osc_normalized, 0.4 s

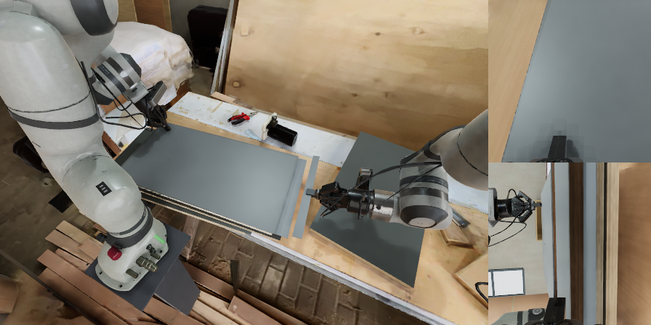R 337 -23 119, -7 97 -21, 2 -21 -98, 2. L 400 611 109, 12 -41 -90, -96 -28 0, 0. Camera -123 -5 744, 59 28 -76, 43 -90 0

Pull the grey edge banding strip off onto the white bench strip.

[0.040, 0.007, 0.009, -0.017, 0.006, -0.024, 0.99, 0.001, 0.002, 0.024, 0.000, 0.000, 0.000, 1.00]
